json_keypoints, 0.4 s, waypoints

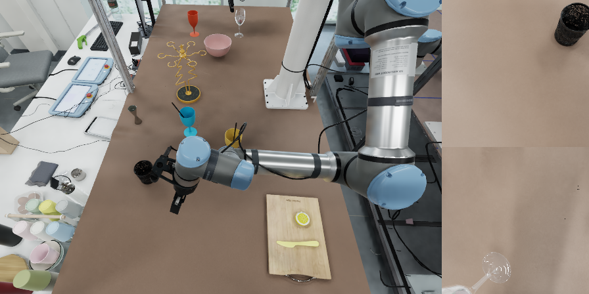R 333 -797 129, -21 34 -92, 9 -93 -37, 87. L 516 820 276, 23 0 -97, -25 -97 -6, 87. Camera 375 1109 1021, 1 -56 -83, -100 -3 1
{"right": {"points": [358.0, -838.0, 239.0, 328.2, -747.1, 148.9, 337.5, -846.5, 109.4]}, "left": {"points": [487.9, 820.2, 392.9, 502.3, 768.1, 273.0, 529.5, 871.9, 279.4]}}

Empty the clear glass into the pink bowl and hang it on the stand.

{"right": {"points": [295.0, -893.4, 177.1, 293.3, -767.8, 138.2, 290.5, -838.8, 57.6]}}
